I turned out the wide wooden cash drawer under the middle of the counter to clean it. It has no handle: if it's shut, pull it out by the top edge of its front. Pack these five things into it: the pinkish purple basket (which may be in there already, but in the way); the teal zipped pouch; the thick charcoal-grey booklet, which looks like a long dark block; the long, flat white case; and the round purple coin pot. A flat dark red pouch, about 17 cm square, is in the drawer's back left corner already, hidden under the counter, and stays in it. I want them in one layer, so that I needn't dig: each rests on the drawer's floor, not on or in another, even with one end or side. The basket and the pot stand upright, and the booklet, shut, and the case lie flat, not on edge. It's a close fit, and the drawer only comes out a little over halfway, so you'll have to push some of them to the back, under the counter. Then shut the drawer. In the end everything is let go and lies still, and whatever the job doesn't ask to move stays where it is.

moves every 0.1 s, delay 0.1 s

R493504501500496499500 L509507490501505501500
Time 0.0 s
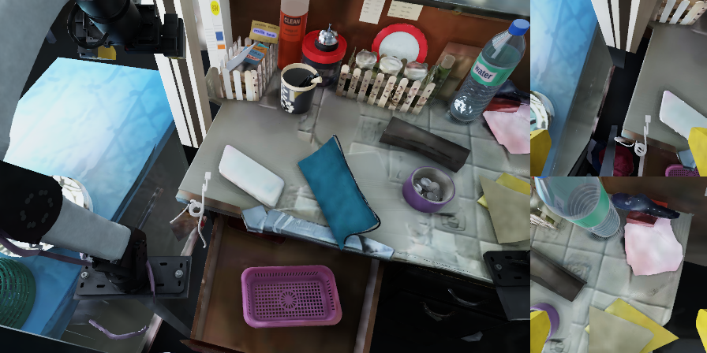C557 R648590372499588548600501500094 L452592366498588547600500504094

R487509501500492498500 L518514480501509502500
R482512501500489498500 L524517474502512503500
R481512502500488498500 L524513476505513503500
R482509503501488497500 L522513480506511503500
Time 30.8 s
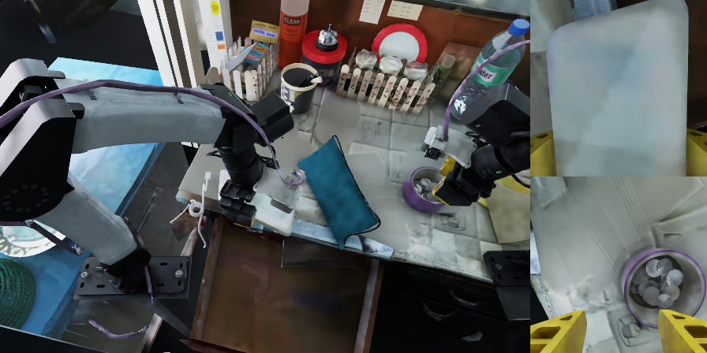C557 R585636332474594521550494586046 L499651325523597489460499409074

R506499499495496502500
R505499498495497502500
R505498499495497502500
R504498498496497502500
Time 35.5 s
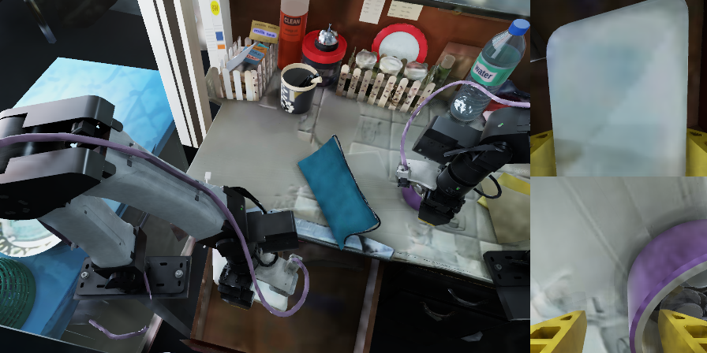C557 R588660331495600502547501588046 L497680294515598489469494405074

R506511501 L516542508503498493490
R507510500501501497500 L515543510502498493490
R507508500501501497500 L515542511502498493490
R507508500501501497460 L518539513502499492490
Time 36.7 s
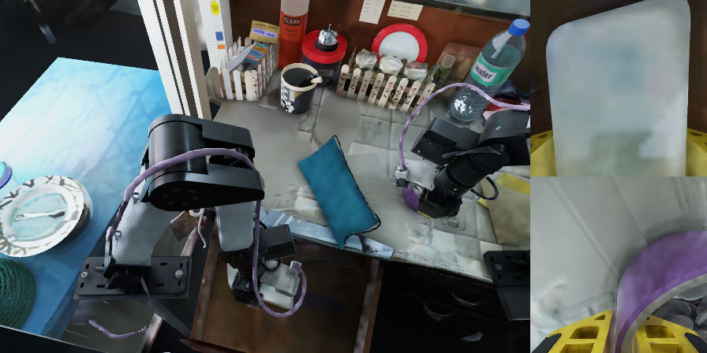C557 R589660331495600503547500588010 L503702300523597491471498404086

R498458504503500502492 L503463498517500502500
R499463501 L501451496516498504500
R501470496 L494452498511494507500
R503477492 L484465503506490512500
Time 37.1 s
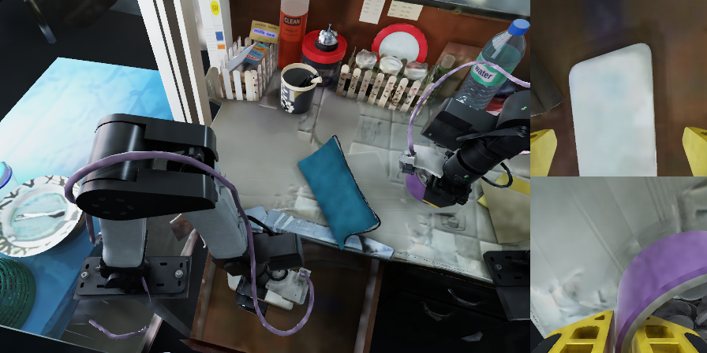C557 R586648331491599505547500588010 L508686296527596500468509406086

R500479489 L478470503504489514500
R497479488501500498492 L478467499503491514500
R495480488502499499492 L481466498502492512500
R493483487502499500492 L482463504502491511500
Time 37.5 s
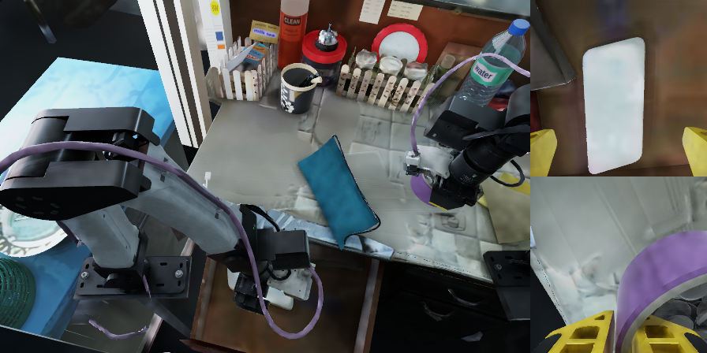C557 R585644327492600503545501589010 L505675295520598502473508404086

R492486486502499499492 L479463510501489512500
R493488487 L478465513501489512500
R491490486502500499492 L475468520500488509500
R490492487502500498492 L472471527499487506500
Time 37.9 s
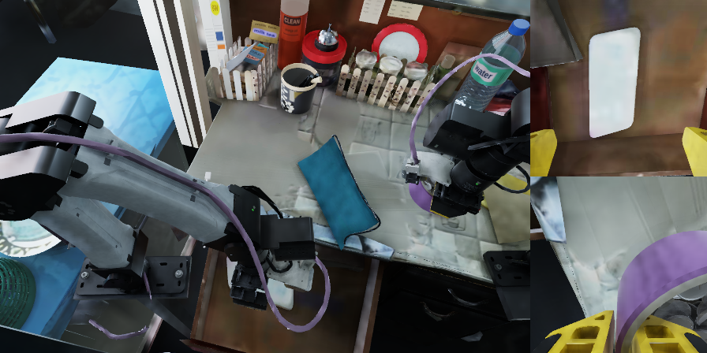C557 R582641320492600502541501591010 L500662298514599503483505402086

R491494488 L472475527498488505500
R490493489502501498492 L474479529498490503500
R489492488502501499492 L476482531498492502500
R490491489503500499492 L478484531499493501500
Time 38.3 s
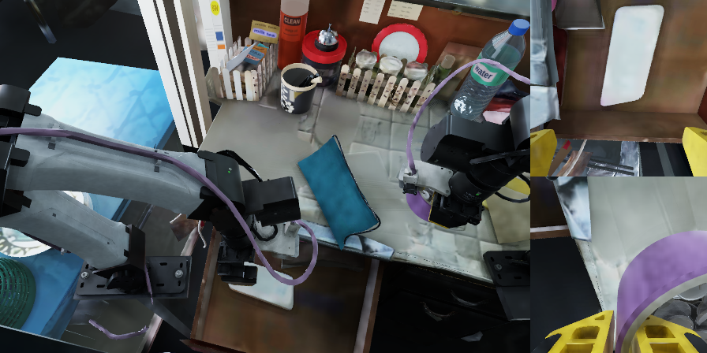C557 R579639315492600501539502592010 L493656306513599503496503400086

R489491488503500500492 L479484532499493500505
R489491488503500500492 L479484532498494500505
R489492489503501499492 L481484531498494500500
R492494495503501499492 L482484532498494499500
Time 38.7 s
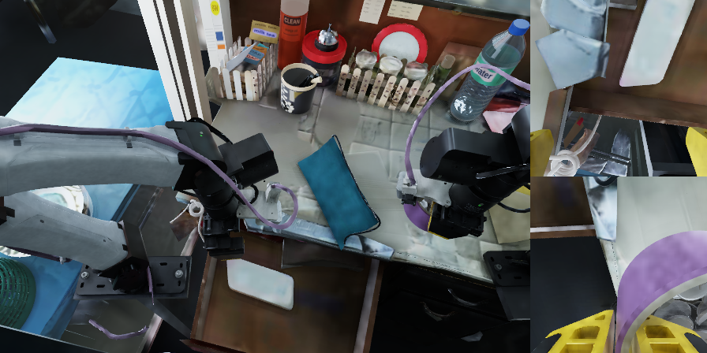C557 R576636308491600500536503593010 L486652317514599503509502400091

R496497502504502499492 L483485531498495499500
R499499506504502499492 L484486529499495499500
R500499506504502499492 L490489519
R499499506504501499492 L492491516499500499500
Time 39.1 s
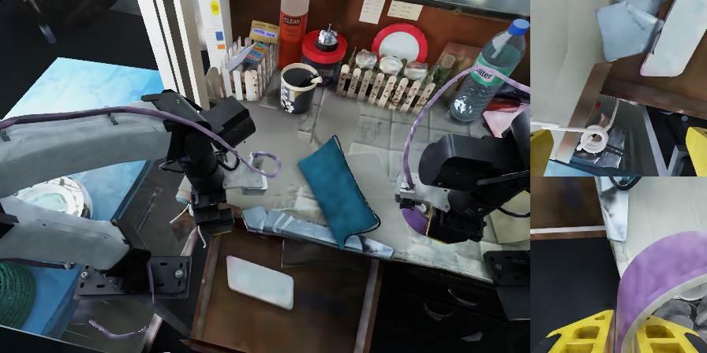C557 R575636307491600500537503593010 L481648326515599504518501402091

R499499506504501499492 L493491515499499499500
R499499506504501499492 L493491517499498499500
R499499506504501499492 L495492515499498500500
R499499506504501499492 L496494513
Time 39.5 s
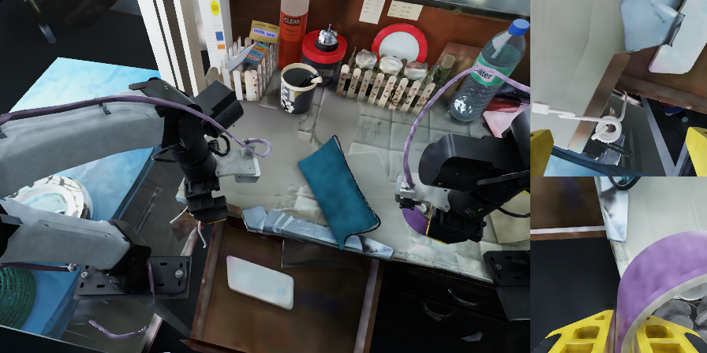C557 R575636307491600500538503593010 L478646330516599504521501402091

R499499506504501499492 L496496511498499500500
R499499506504501499492 L496496511
R499499505503500499492 L496496510499498500500
R499499504 L497496511
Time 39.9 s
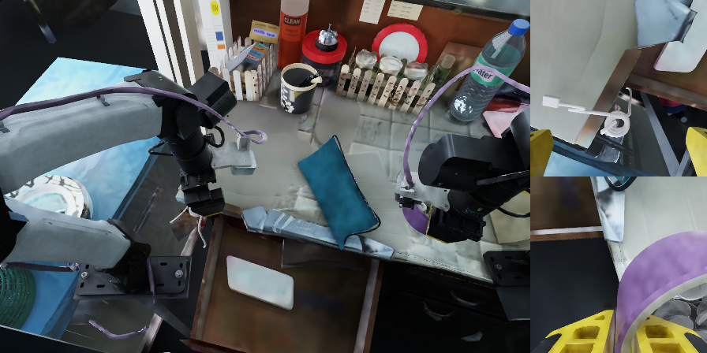C557 R575636308491600503538501592010 L476645332516599504523500403091

R499499503 L498496509
R500499502 L500497507
L501498505
L501498504
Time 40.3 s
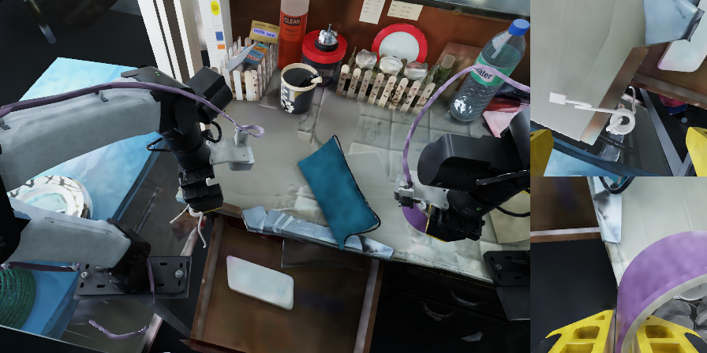C557 R575636308492600503538501592010 L476644333516599504524500403091

L501498504
L501498505
L501498505
L501498505
L501498505
L501498505
L501499504
hold
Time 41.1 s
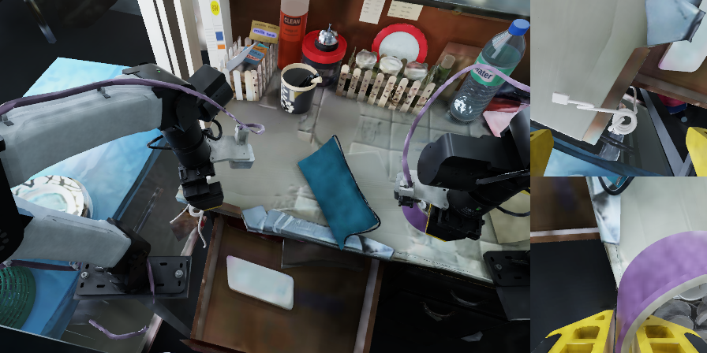C557 R575636308492600503538500592010 L476644334516599503523499403091

hold
hold
R488501491
R476501481501498502492
R466502474501498503492
